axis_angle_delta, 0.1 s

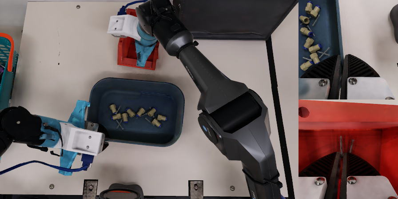R 474 -2 25, 24 13 -96, 96 -18 21, 3. L 183 94 66, 0 -53 -85, -97 22 -13, 4. Camera 110 -25 691, 28 0 -96, 1 -100 0

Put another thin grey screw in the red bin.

right position: 0.3 0.1 0.5; rotation: 0.73 -0.67 -0.10 0.7; gripper: 1.8
left position: 0.0 0.0 0.0; rotation: -0.92 0.15 0.36 0.1; gripper: 0.0
